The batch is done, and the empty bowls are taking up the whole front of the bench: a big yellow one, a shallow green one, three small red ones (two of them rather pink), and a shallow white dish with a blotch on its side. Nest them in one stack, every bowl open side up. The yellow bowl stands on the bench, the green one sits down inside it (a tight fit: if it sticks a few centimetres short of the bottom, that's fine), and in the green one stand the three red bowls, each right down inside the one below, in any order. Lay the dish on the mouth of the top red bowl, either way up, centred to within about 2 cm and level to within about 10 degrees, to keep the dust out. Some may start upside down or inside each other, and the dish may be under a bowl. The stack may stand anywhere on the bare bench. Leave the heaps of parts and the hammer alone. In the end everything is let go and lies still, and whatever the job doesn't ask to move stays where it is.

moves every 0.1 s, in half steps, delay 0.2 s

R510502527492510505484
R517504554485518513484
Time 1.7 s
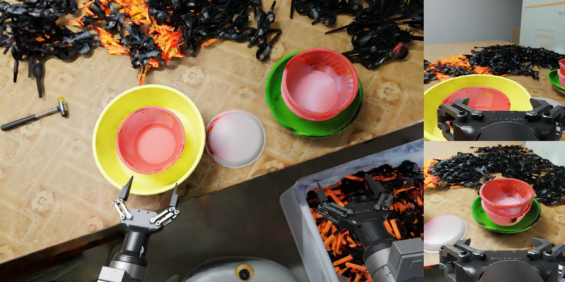C575 R557672275487559580599501515103e631630154 L454676275514529595599501485104e440652113

R521494576487524515472e473552578
R525496577487526513481e480534591
R524498574487524511472
R522502572485524513481
R522502572485526513473e474516592
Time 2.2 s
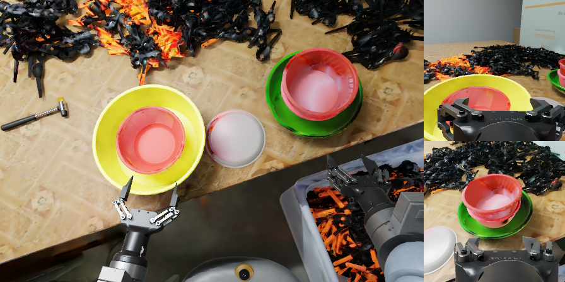C575 R562674290495569572599513495068e625639169 L454676275514529595599501485104e440652113

R524500572485526513481e486496595
R528500573487526509478
R524502572487528509487
R510504541491516507493e497480558
R511502537493514505500e514464551
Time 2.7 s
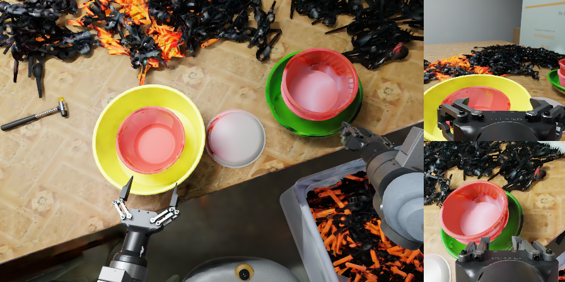C575 R568675307503578562593521469033e617644189 L454676275514529595599501485104e440652113

R521504540492516503500
R512502541492516505500
R508504525496510504500e505474535
R504506520498506502500e520462528
R510508519498504498500
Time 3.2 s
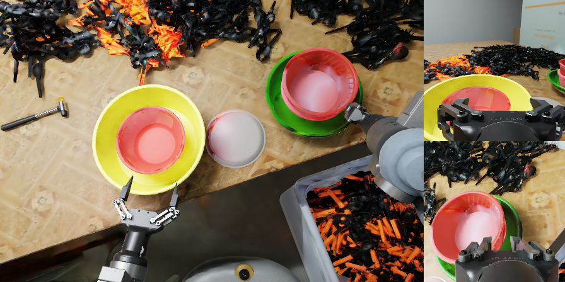C575 R570675316506582557587524457032e615640201 L454676275514529595599501485104e440652113

R504508518498504500500
R503510514498504502500e506478519
R503508514498504502500e512472519
R509504515498504500500
R503506514
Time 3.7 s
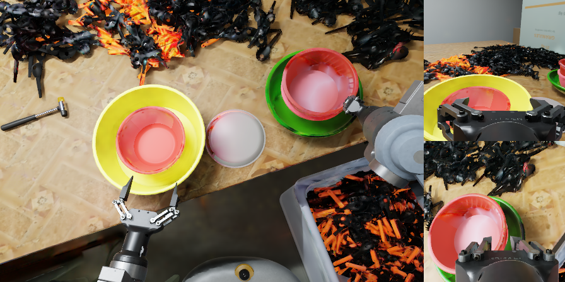C575 R572677320508583555585523453032e617635206 L454676275514529595599501485104e440652113

R499506510498504502500
R499504506e507484511
Re509482507
R504498502
hold
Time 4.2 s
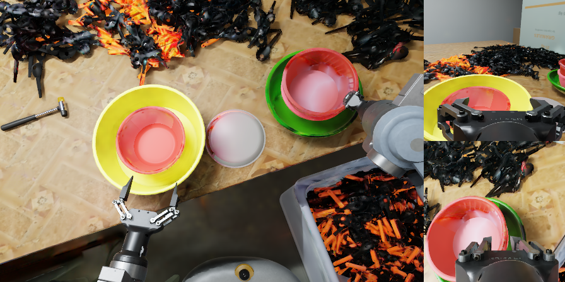C575 R572678322508584554584523451032e617633209 L454676275514529595599501485104e440652113

hold
R503520512
R506538525500498498500
R508550527
R506548527
R505530516e499494508
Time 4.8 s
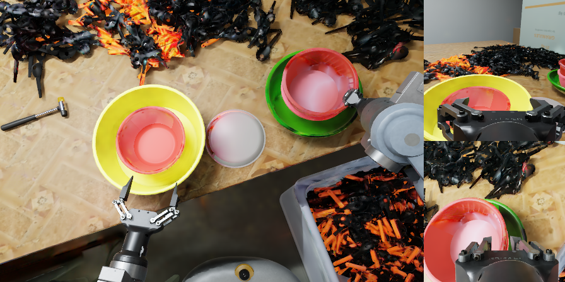C575 R573684326508583554585523452032e617632210 L454676275514529595599501485104e440652113

R503512506e508488505
R504498502502500500468
R502498500502500500468
R500500498500500500479
R498502498500500500492
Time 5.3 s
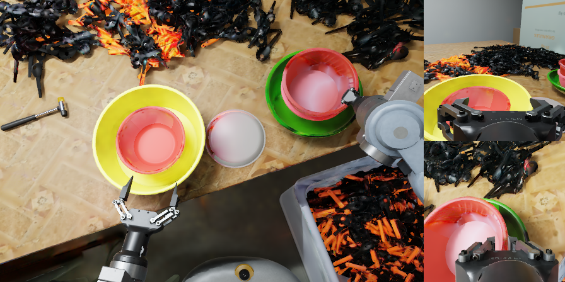C575 R574687328508583555585523452008e616632211 L454676275514529595599501485104e440652113

R500502498500500500492
R500502498500500500493
R500462500
R500422500
R476408518502496500493
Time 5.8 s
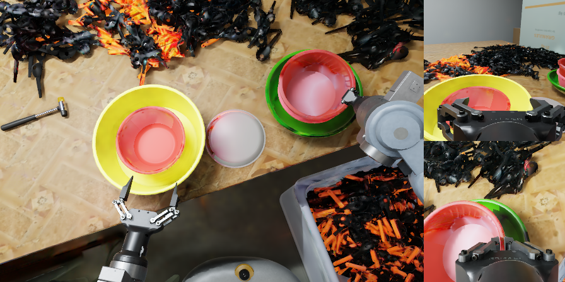C575 R573687327509584553585522451008e616631212 L454676275514529595599501485104e440652113

R454422526502492500493
R431462526502490502493e480476544
R433486528502490502493e480476542
R435500528500490500493
R433500528500490500493
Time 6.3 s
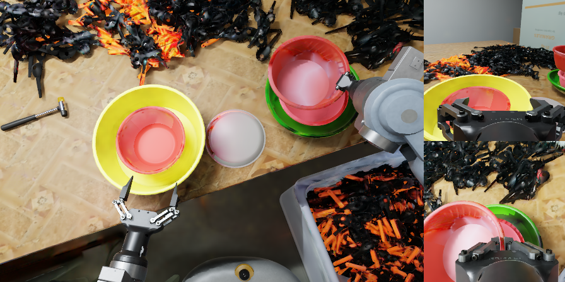C575 R562673331505584554587523457008e612627220 L454676275514529595599501485104e440652113

R433500528500490500493
R435500528500490500493e468482539
R435500530500490502493e470476540
R437500531502490500493
R435502528502490500493
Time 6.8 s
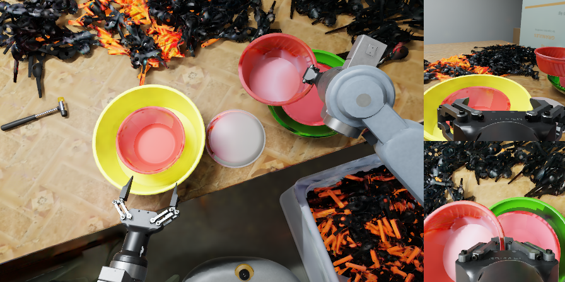C575 R545675338499585553591522465008e603625229 L454676275514529595599501485104e440652113

R433506526500490500493
R437510529500492500493e461484533
R439514529500492500493e461482531
R441518527500492500493
R441520527502490500493
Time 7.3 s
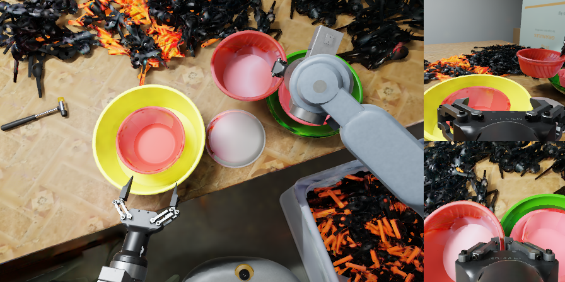C575 R528678344495585553594522474008e593623237 L454676275514529595599501485104e440652113

R444520525502492500493
R452518524500494500493
R464510519500494500493e474482518
R478512516e487480515
R485514515502498500493
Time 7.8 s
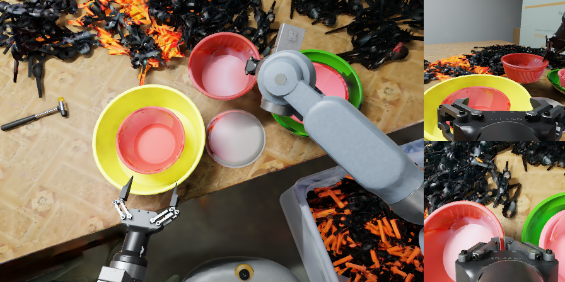C575 R514684348490585552596523481008e583622242 L454676275514529595599501485104e440652113

R481516508
R487512507
R489510507500498500493
R490510505e495486508
R493504505e499482508
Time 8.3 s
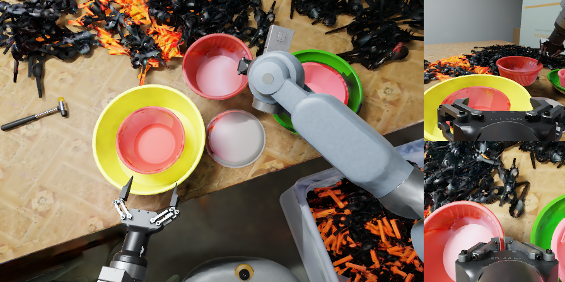C575 R511688350489584552596523483008e580620244 L454676275514529595599501485104e440652113

R497500508
R495504508
R494508503
R496504502
Re504492502
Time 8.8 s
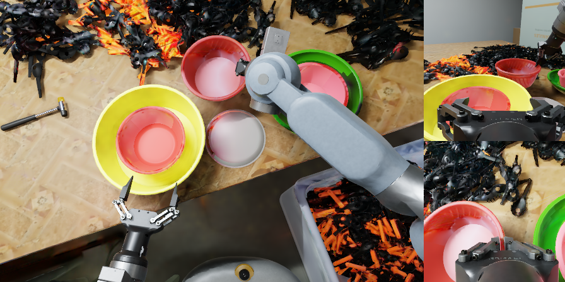C575 R510690351489585552596523483008e579618245 L454676275514529595599501485104e440652113

Re504492502
R499492506
R501492506
R501492506
R500494504
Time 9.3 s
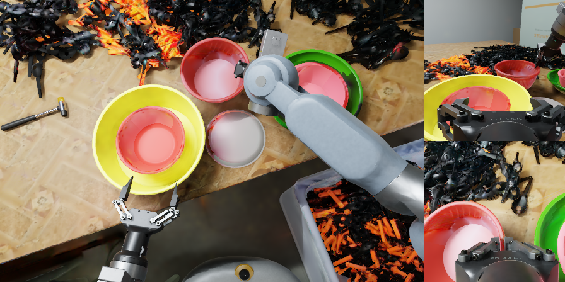C575 R509691350489585552596522483008e578618245 L454676275514529595599501485104e440652113

R500496502
hold
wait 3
R505514510498500502493
R508530523494498503493
R511538517
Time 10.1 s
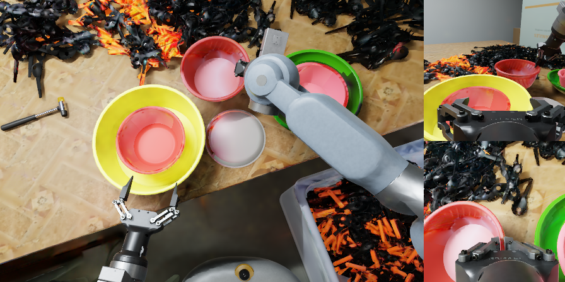C575 R509691351488584552596524483008e578618245 L454676275514529595599501485104e440652113

R509538507
R502528496498500500514
R501518492498500500512
R498506496500500500510
R498506496e500492504
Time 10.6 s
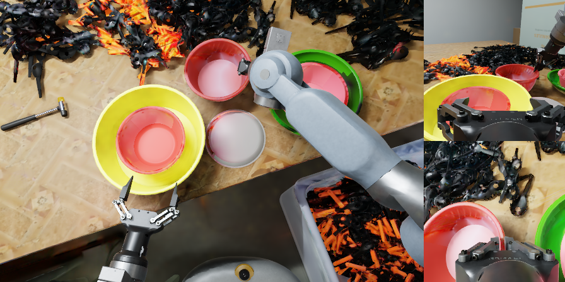C575 R511697354487585550596524483017e575618245 L454676275514529595599501485104e440652113

R500508496e500492504
R502504498
hold
R504476482
R507450468
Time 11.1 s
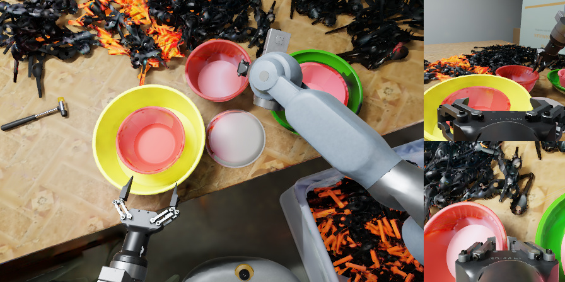C575 R510698354487585551596524483019e577618245 L454676275514529595599501485104e440652113

R500458480
R491482493
R494500495
R498502496
hold
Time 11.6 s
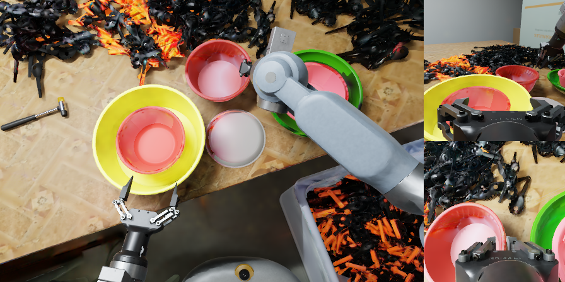C575 R511691350487585551596524483019e581616245 L454676275514529595599501485104e440652113

hold
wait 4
R519488488498502498500
R541476473
R555476473500500498506
R556488475502500498506
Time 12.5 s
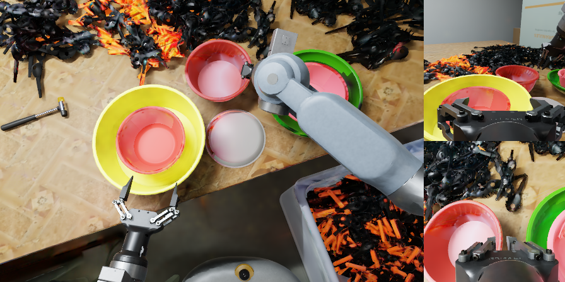C575 R516690347489586550596523482019e585616243 L454676275514529595599501485104e440652113

R557496473500498498506
R559500471
R563498473500500500505
R561500471
R559500471500498500506
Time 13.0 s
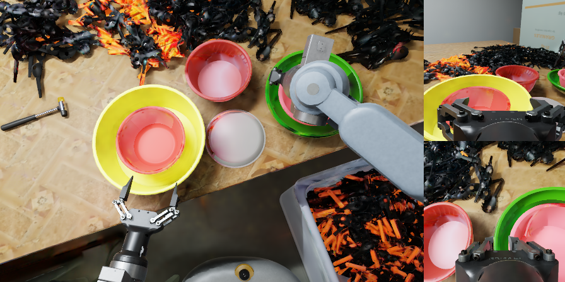C575 R533687341491586550596521482027e601614237 L454676275514529595599501485104e440652113

R559500473
R558500475502500500506
R561500473
R561498473500498498500e547480466
R560498475e543476466
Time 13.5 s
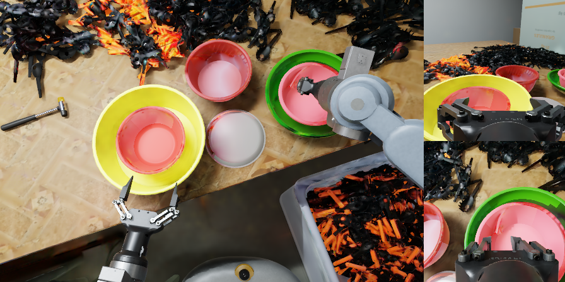C575 R550687334491586551596521482035e614612228 L454676275514529595599501485104e440652113

R560498475
R558498475
R536500483500500498500
R527502486
R525502486
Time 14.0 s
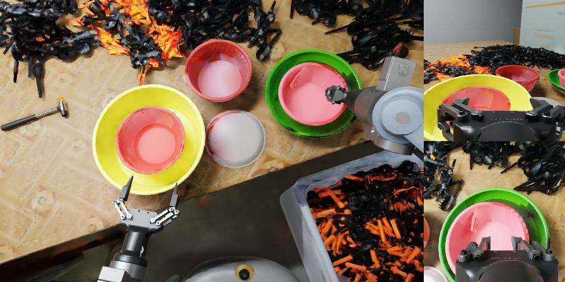C575 R565686329493586551596519482035e624608219 L454676275514529595599501485104e440652113

R537504487
R525504488e515482487
R513504491e510482495
R510504499
R506506503
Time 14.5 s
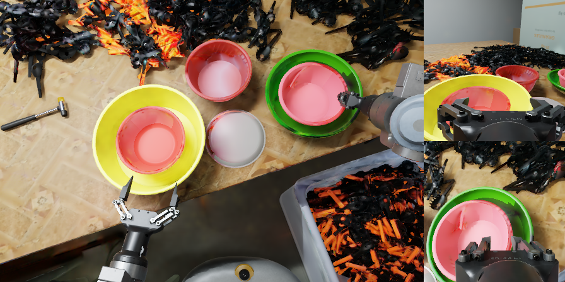C575 R571687326493586551597519482035e627605215 L454676275514529595599501485104e440652113

R512510503
R514512501
R514516499
R512516499
R508510499e502488502
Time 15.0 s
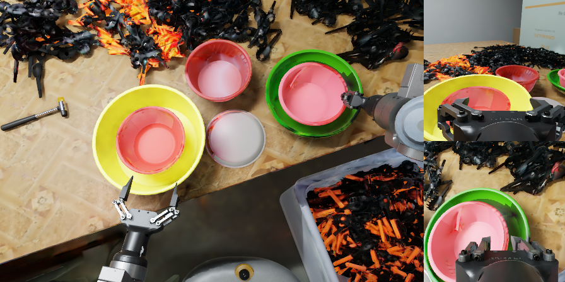C575 R573688327492586551597519482035e628604215 L454676275514529595599501485104e440652113

R504506498e502488504
hold
hold
hold
hold
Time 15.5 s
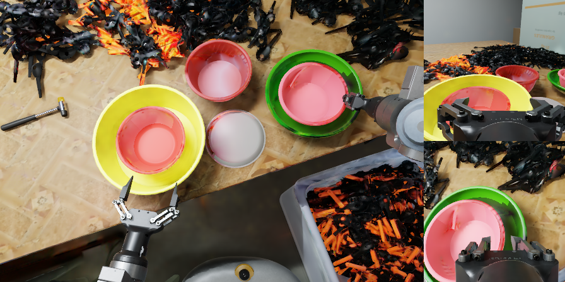C575 R574690327493586551597519482035e628604216 L454676275514529595599501485104e439652113

hold
R497518510
R494538520
R492548519500500500500 Le451492504
R496544518 Le439488505
R501526510500500498465 L504502498
R502510502500500498465
R500502500500500500476
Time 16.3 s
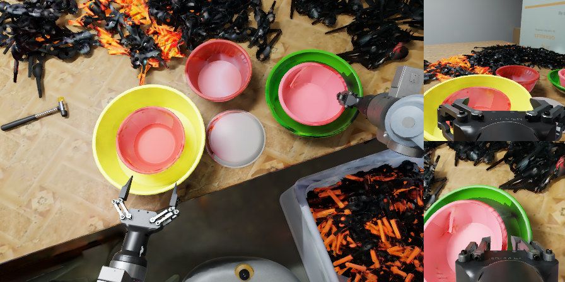C575 R574698332493585552597519482024e625606219 L454676275514529595599501485104e434651113

R498502500500500500493
R498502500500500500493
R498502498500500500493
R498472498 L496502502493506509490
R498442500 L492504503488512519490
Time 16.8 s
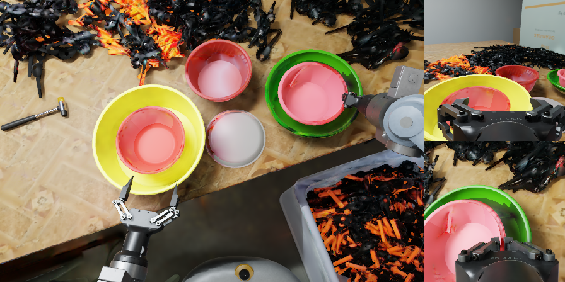C575 R574698332493585552597519482007e625606219 L454676275514529595599501485104e432650114

R499430506 L489494507492510519492
R491428509 L492496505490512521488
R485428507 L492500505488514523489e427492536
R483434509 L489494507492512519492e433490534
R465454515e490476521 L493498505490516519488
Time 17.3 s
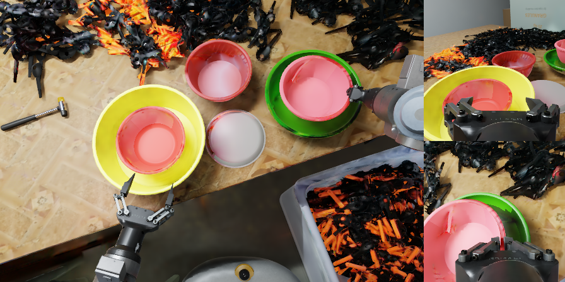C575 R572684331493586551597519482007e625602219 L452678275517542589595516474086e420649120

R446472519e477484534 L492502505486520525490
R430476524 L485496509485522529483
R434480522 L487496509486524527488
R436480524 L485498509486524525483e359408594
R433478526 L485502509486526525488e335356616
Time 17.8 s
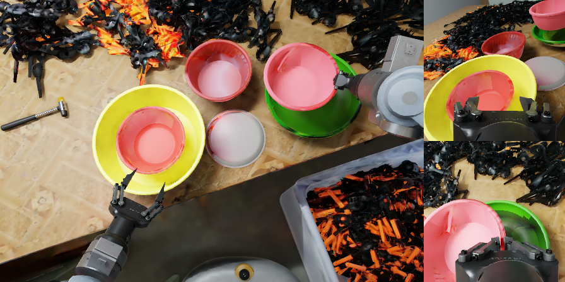C575 R559677335493586551597518482007e620600226 L450679276522558578583530454066e399641134

R435480526 L481508506485528529483
R436484524 L481506506486528527488
R434488524 L483506507486528523483e444398585
R434492524 L479504510486528523488
R436494524 L479506508486528521485
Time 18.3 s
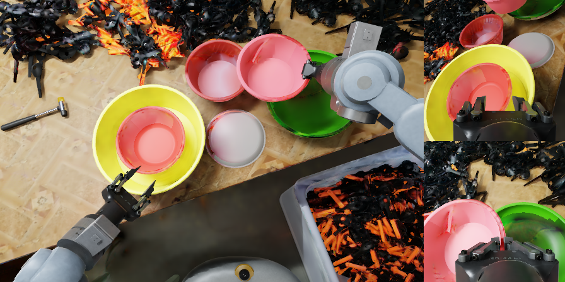C575 R542674341493586551597519483007e609601236 L447680277527573563561538430043e373616157

R436494524 L479504512488528519490
R435494526 L481502512486530519492
R435494526 L479502512486530517500e500496546
R438494525502500500493 L481500514489532515500e502502544
R438494525 L479502514489532515500
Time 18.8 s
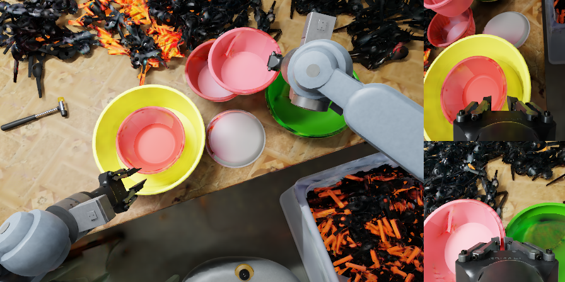C575 R524674346493585551597519483007e595602244 L444682277529585544531535412026e369608171

R464494517 L487498513493516507500
R473500514 L489504511495512506500
R475508516 L490512505491520507500
R463510513 L489512507492518505500
R477506510 L489506509496510504500
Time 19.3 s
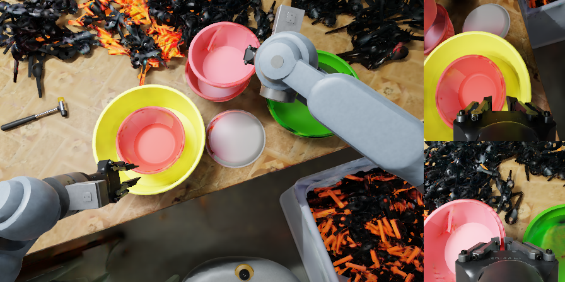C575 R513675350492585552597519483007e585602248 L442684278529591529507529404026e371610178

R495504506 L495512508
R502502504 L501516508
L502518504500502500500
L500516504
R498500500 L498516504
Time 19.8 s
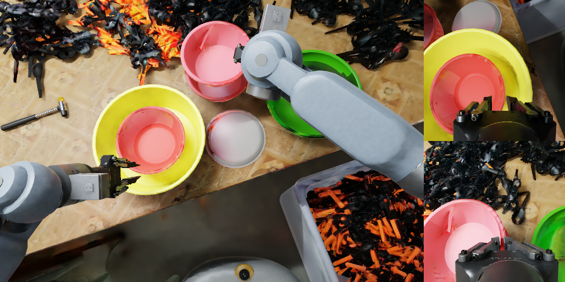C575 R510676351492585552597519483007e580603249 L441687279530592526502527404026e372613182

L500516504
R498502500 L500516504500502502500
L500512502
L498504502
L498500504
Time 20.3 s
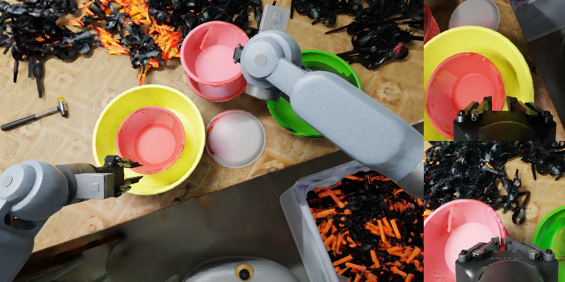C575 R510676351492585552597519483007e580603249 L442691280529592525500526404026e373615183

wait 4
R500526502
R500554504
R504572498
R504566498
R504542498
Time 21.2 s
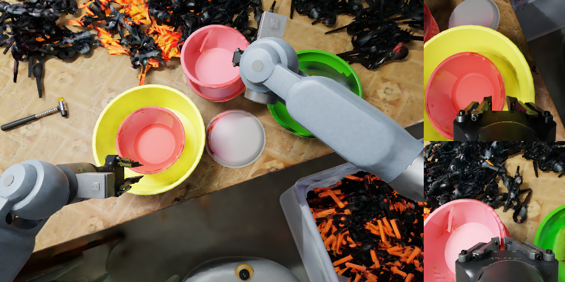C575 R509684352492585552597519483007e579606249 L441691280529592526500527404026e373615183

R502532498
R502528500
R502522498
R502510498498502500514
R500500502498500500513
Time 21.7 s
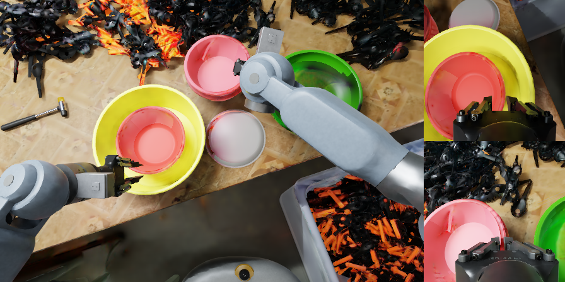C575 R510693352492585552597519483007e577610248 L441691280529592526501527404026e373615183

R500498500500500500511
hold
hold
hold
hold
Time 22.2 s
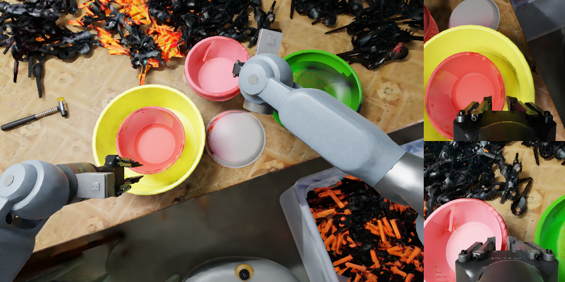C575 R509693351492585552597519483019e577610248 L441691280529592526501527404026e373615183

R505478488
R506456474
R497462484
R489484493
R494500495
R496502498
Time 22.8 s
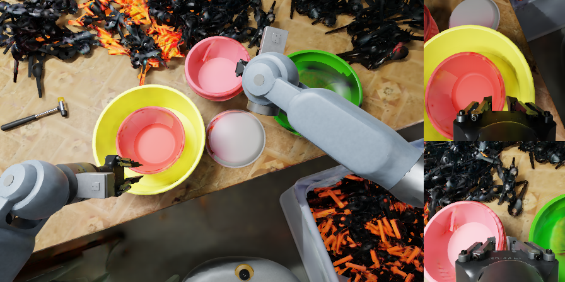C575 R511687349493585552597519483019e582608247 L441691280529592526501527404026e373616183

R498502498
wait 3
R518492480495504506500 L506520501
R535484463493508509500 L512542501
R556490463493510511505 L514548499496500502500
R554502463493510513505 L510540503
R559508465493512513506 L506518505500498500474
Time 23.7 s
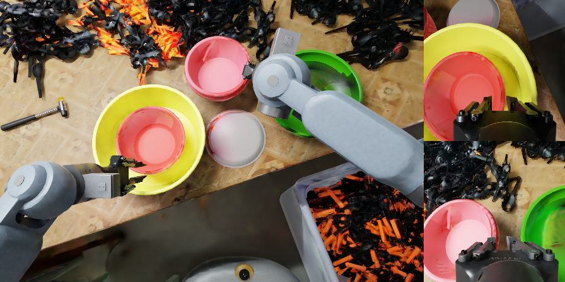C575 R517685343490587549594524477020e589608244 L443697280528593525500526403026e374618184

R559506465493512513500 L500506500500498500474
R553506469495512512500 L500470498500500500484
R547506472495510510500e545518464 L502440498500502500493
R534504477495506510500e535518471 L502432504502502498493
R538504477495508510505 L504434502500500498493
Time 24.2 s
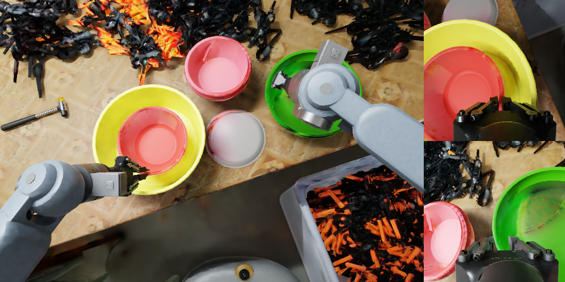C575 R532687335486588545588532466026e604610236 L443695281528593525501525403007e375619186

R542504476495510510505 L502430498
R538504479495508508500 L504432502
R536504479495508508500 L500434502
R540504477495508510500 L498430498
R542506480495508508500 L496432502
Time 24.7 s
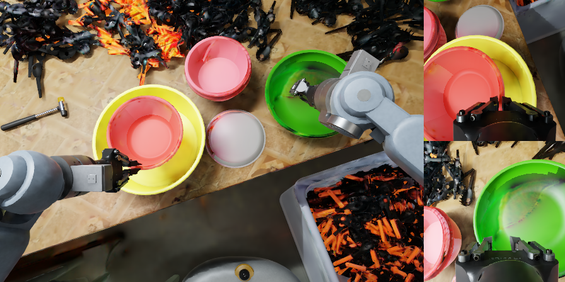C575 R541688329483589542583536457030e613612229 L443679281528593524501525403007e373613186

R546506476493510509506 L472458496502498500493
R551504468493512511506 L449476487
R567506468493514511506e539512449 L433490484500496502493
R561508467491514511500e533516449 L433498486500494502493e480442456
R559510465489514511500 L431502486e482440454
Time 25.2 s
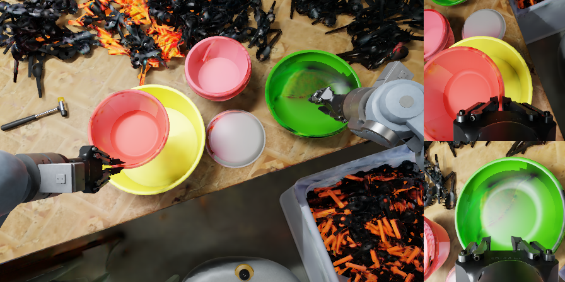C575 R555690322479590539574541447036e622611220 L434669279528593526503526403007e370605181

R561506467491514511500 L427500485500494502493
R565506468491514509500 L427502485500494502493
R561508467491512509500e524510452 L429502484500494500493
R548520476493512509500e512524461 L431502486500494500493
R542536484493512509500 L427502485500494502493
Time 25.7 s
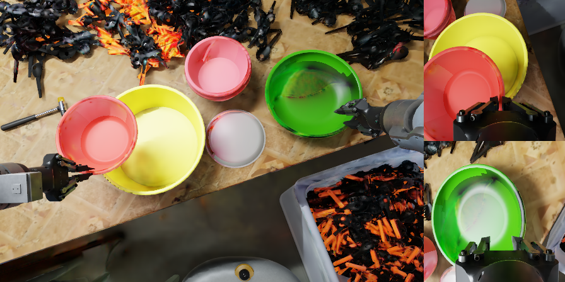C575 R570692314474591534563542435037e629612209 L417669276526593527507526404007e367591171

R523526492495506506500 L429504484500494502493
R514506499 L427504483
R502496502e494520495 L429504484500494500493
Re493524493 L429506486500492500493
R496502500 L429508484500494502493
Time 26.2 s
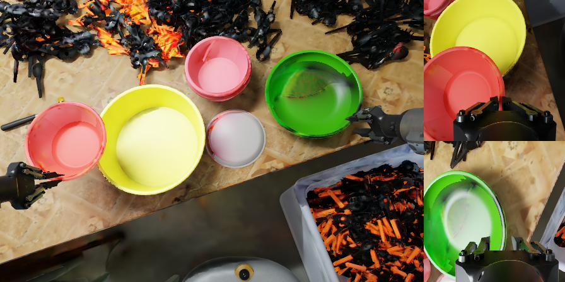C575 R576696312473591532558542430037e630616204 L399669272524593529512527404007e366579164

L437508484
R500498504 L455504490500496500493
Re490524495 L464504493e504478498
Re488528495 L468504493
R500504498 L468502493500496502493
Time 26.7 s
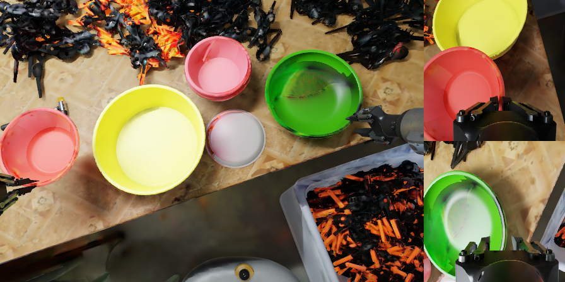C575 R576695312472590532558543431037e630618204 L386671269523593530515527405007e367572161

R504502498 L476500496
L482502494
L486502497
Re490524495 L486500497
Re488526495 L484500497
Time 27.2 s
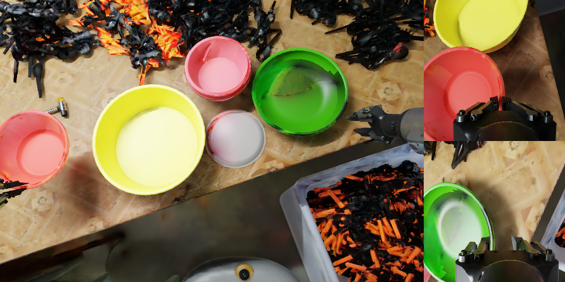C575 R576696312472590532558543430037e628621203 L380672268521593531516528405007e368569161

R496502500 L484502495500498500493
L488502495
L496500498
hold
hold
